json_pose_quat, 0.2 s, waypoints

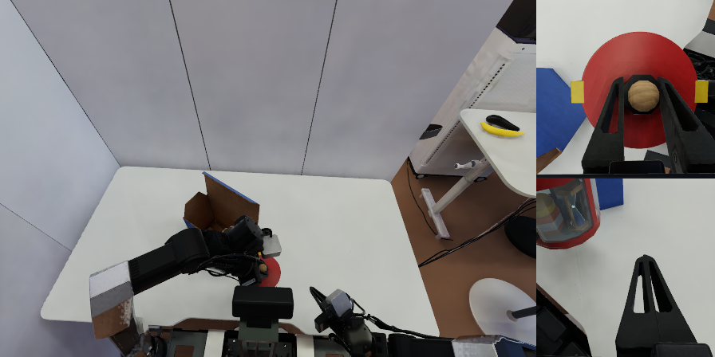R 142 -137 136, 75 57 -33, 61 -79 0, 0. L 170 2 204, 14 -54 -83, -95 -31 4, 28. Camera -45 -3 853, 62 1 -78, 5 -100 3
{"right": {"position": [0.142, -0.137, 0.136], "rotation": [0.185, -0.773, -0.262, -0.548], "gripper": 0.000}, "left": {"position": [0.170, 0.002, 0.204], "rotation": [0.186, 0.777, -0.557, 0.225], "gripper": 0.028}}

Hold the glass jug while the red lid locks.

{"right": {"rotation": [0.185, -0.771, -0.265, -0.549]}, "left": {"position": [0.157, 0.021, 0.254], "rotation": [0.205, 0.762, -0.551, 0.272], "gripper": 0.017}}
